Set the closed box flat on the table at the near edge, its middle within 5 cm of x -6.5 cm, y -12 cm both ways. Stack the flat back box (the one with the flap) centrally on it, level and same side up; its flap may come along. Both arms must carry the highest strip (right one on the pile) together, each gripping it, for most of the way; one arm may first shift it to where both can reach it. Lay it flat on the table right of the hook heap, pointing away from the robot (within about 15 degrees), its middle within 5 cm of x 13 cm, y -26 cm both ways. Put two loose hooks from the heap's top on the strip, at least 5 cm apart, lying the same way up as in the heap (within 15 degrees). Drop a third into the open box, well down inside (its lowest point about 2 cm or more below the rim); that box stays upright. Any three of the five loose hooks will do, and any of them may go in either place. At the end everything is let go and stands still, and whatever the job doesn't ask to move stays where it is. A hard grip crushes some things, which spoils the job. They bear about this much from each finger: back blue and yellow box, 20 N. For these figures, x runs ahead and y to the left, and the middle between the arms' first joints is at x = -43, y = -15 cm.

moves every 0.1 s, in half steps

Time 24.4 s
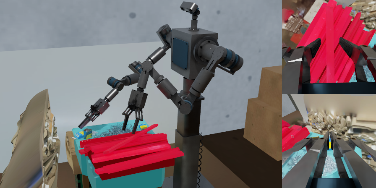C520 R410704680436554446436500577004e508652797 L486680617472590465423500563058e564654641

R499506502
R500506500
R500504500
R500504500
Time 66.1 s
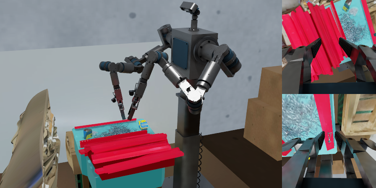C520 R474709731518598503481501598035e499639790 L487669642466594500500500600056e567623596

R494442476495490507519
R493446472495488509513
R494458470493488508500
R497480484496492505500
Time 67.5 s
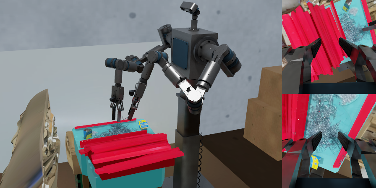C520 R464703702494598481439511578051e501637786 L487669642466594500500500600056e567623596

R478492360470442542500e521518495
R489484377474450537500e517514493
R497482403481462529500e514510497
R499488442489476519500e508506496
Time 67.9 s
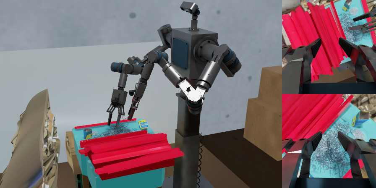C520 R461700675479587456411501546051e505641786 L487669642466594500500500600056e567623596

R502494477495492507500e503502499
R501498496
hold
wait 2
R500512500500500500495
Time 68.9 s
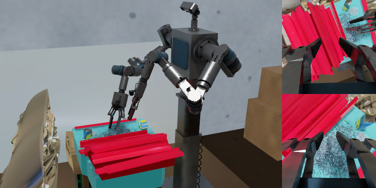C520 R461704673479587455410501543040e506642786 L487669642466594500500500600056e567623596

R500518500500500500492
R500510500500500500492
R502512501500500500492
R502520501500500500493e515512499
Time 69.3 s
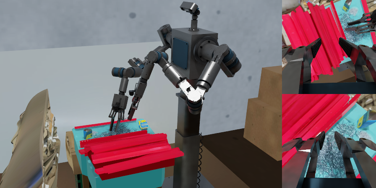C520 R461707673479587455410501544029e507643786 L487669642466594500500500600056e567623596

R500526500e515512499
R500528500
R500522500
R499520502
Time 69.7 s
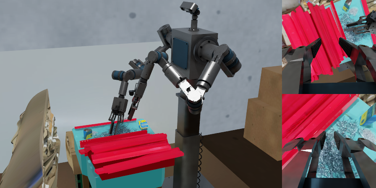C520 R461712674478587455410501544026e509645786 L487669642466594500500500600056e567623596

R500510500500500500495
R500504500500500500495
R500500500499500502492
R500500500499500502492
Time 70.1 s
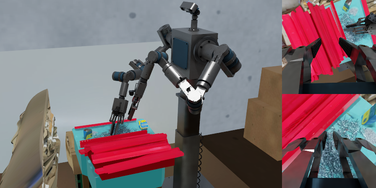C520 R461713673478586454410500544018e510645786 L487669642466594500500500600056e567623596

R500500500500500500492
R500500500500500500493
R500500500500500500494
R500500500500500500495
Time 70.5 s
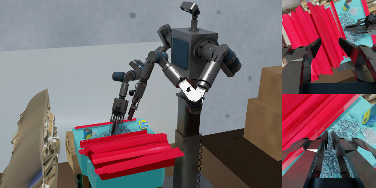C520 R461714674478586455410500544011e510646786 L487669642466594500500500600056e567623596

R500500500500500500495
R500500500500500500495
R500494500500500500506
R500488500
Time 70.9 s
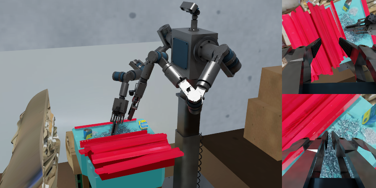C520 R462713674479587455410500543011e510646786 L487669642466594500500500600056e567623596

R500468500500504500500
R498448499500506500500
R498446499500510500500
R498452499500514500500
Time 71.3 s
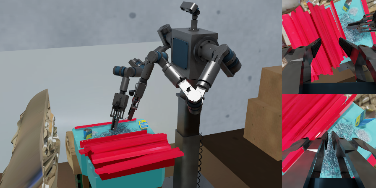C520 R461704674476587456413501549011e508643785 L487669642466594500500500600056e567623596

R500474500500508500500
R500492500
hold
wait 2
R475502516500510500500e496502505
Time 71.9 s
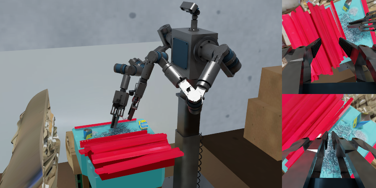C520 R461701673475586456414501551011e508642784 L487669642466594500500500600056e567623596

R409506565500534500500e487504519
R341510621502558501500e475504534
R317512659502570501500e469504540
R339508659500566500500e473504539
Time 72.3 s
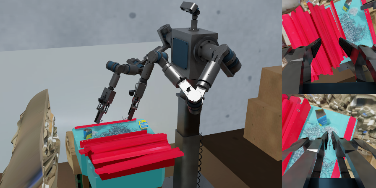C520 R429702700459587471444501583011e503643790 L487669642466594500500500600056e567623596

R395504613500544500500e482502527
R460502547502516501500e492500510
R495500509
hold
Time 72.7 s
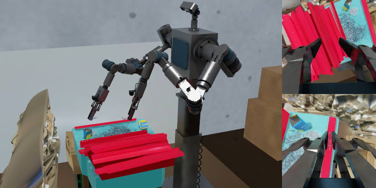C520 R420703710455587478455500590011e501643793 L487669642466594500500500600056e567623596

hold
hold
R500512500
R501524498
R501530498
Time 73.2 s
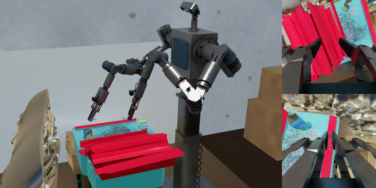C520 R420706710456587478455500589011e502644793 L487669642466594500500500600056e567623596

R500526500
R500522500
R500520500
R500512500498500499523
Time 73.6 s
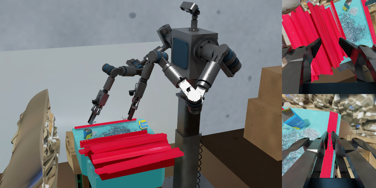C520 R420710710456587477455500589014e503645794 L487669642466594500500500600056e567623596

R500502500498500499523
R500500500500500500516
hold
hold
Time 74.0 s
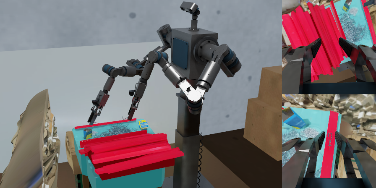C520 R420711709456587477455501589032e503645794 L487669642466594500500500600056e567623596

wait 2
R500490500
R500482500
R513462522500500500527
R527442544500500500527
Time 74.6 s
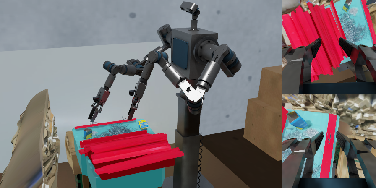C520 R422704712455586477455501589049e503647796 L487669642466594500500500600056e567623596

R537442562500500500518e515536540
R544448573e519540543
R538464560
R525474543
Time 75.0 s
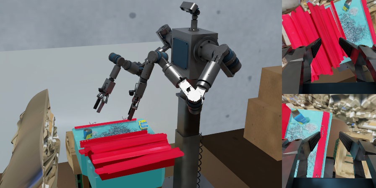C520 R430694725455586477455501589058e505653804 L487669642466594500500500600056e567623596

R512488521
R502498507
hold
hold
R504496508e498502506
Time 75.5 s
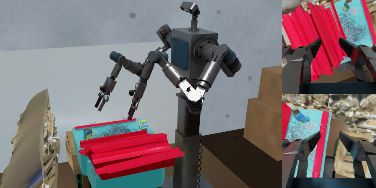C520 R431693727455587477455501589058e505653806 L487669642466594500500500600056e567623596

R513482528497500497500e492504527
R526468556494500494500e483506553
R540460583495496492500e479508577
R557456601498492493500e478506592
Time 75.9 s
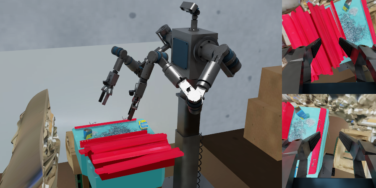C520 R438686740460588473453506588058e502655817 L487669642466594500500500600056e567623596

R570460612502488494500e482502598
R579468616508486496500e486500597
R577478611511486498500e492496588
R562488593511488500500e496494571
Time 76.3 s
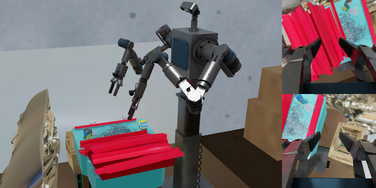C520 R454679762465590474444502583058e499654835 L487669642466594500500500600056e567623596

R538496560508494501500e499496544
R515500524e500498517
R502500505
hold
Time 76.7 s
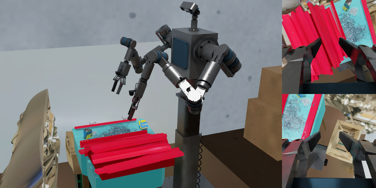C520 R457679767465591476443500582058e499654840 L487669642466594500500500600056e567623596

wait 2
L495506507e494502506
L483520524501504496500e481510523
L472538549501512492500e463518544
L463552574500516487500e448522566
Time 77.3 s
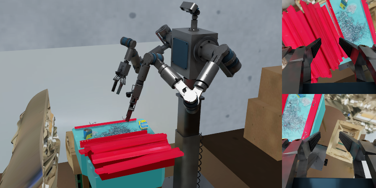C520 R457679767465591476443500582058e499654840 L484675648470595502506500600056e562625603

L460562594501520485500e442524585
L460568611501526485500e441524598
L469570623499528485500e444520609
L480566627497530486500e448514615
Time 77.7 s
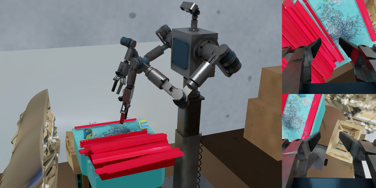C520 R457679767465591476443500582058e499654840 L476690671482598506525499597056e550629623

L489558624494530487500e455506613
L497548614494528487500e464498606
L501536596495524490500e473494592
L503524573496518492500e484494569
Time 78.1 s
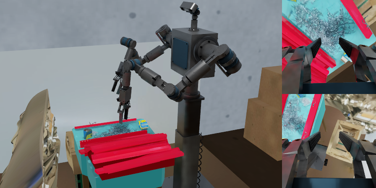C520 R457679767465591476443500582059e499654840 L476699693491600504543500590056e543630643

L503512544499512496500e492496540
L502504518e497500514
hold
hold
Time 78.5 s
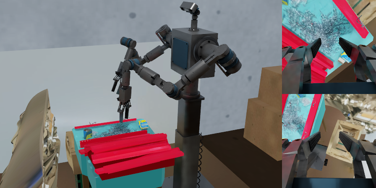C520 R457679767465591476443500582059e499654840 L476700697493600505547499588056e542629647

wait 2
L501512498499500502495
L499524496499502502495
L501518496498502499492
L501516496498500499492
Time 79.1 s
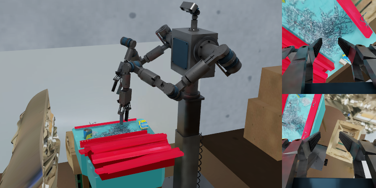C520 R457679767465591476443500582059e499654840 L476704696492600504547500588049e543631647

L500524494500500500492
L499516497500502500492e510520508
L499512497500502500492e509518512
L502512501500500500492
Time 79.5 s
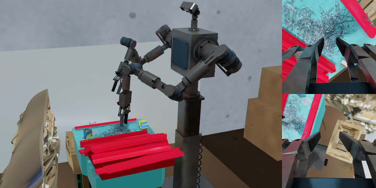C520 R457679767465591476443500582059e499654840 L476707696492600504548500588038e544633648

L503520499500500500495
L500526500
L500526500
L500522500
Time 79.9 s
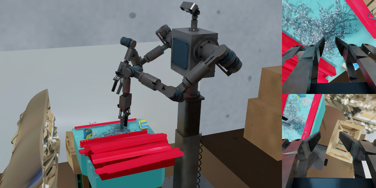C520 R457679767465591476443500582059e499654840 L476712696492600504548500588034e546635649

L500520500
L500512500500500500495
L500504500500500500495e505508508
L500500500500500500492e504508508
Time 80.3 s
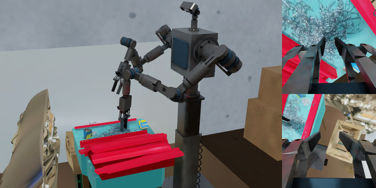C520 R457679767465591476443500582059e499654840 L476714695492600504548500588029e546637649

L502500501500500500492
L500500500500500500492
L500500500500500500492
L500500500500500500492
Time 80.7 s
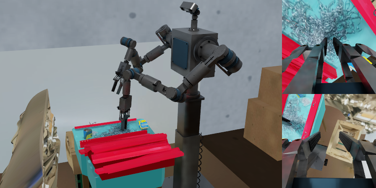C520 R457679767465591476443500582059e499654840 L476714695492600504548500588017e547637650

L500500500500500500492
L500500500500500500493
L500500500500500500495
L500500500500500500495
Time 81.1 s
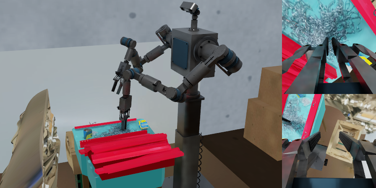C520 R457679767465591476443500582059e499654840 L476714695492600504548500588011e547637650

L500500500500500500495
L500500500500500500495
L500490500500500500506
L500482500
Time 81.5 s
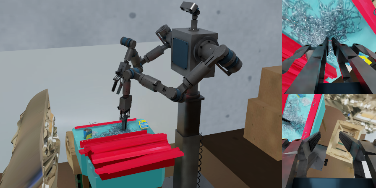C520 R457679767465591476443500582059e499654840 L477714695493600504548500588011e547637649

L498446499501496509500
L498414499504492518500
L500428500504492518500
L501450498501492515500
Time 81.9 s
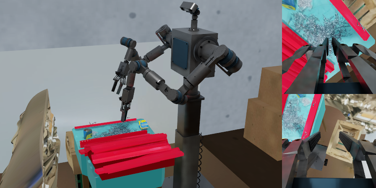C520 R457679767465591476443500582059e499654840 L476698696481598506544503590011e548638645

L501474498499496508500
L501494498
hold
hold
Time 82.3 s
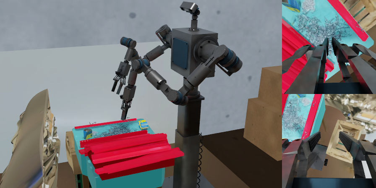C520 R457679767465591476443500582059e499654840 L476696696478597505543505590011e549639645

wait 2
L494500498502498501500e500500500
L484504492501492504500e503502499
L468508482499484508500e504506499
L455510471498478512500e506510502
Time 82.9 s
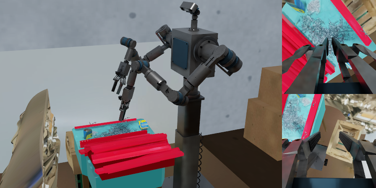C520 R457679767465591476443500582059e499654840 L471697693474596503535507593011e549640644

L443512463498474518500e510514502
L433512455496470522500e513516500
L425512443496466524500e512516502
L421506437496464528500e515518501
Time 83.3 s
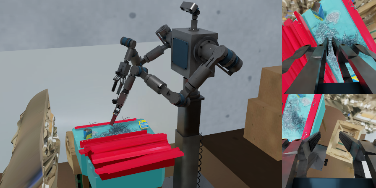C520 R457679767465591476443500582059e499654840 L456700682458591492510513599011e552643645

L418500432497464533500e519522500
L419496428495466537500e521524501
L422490427495468538500e521524501
L427482431497474539500e521524501
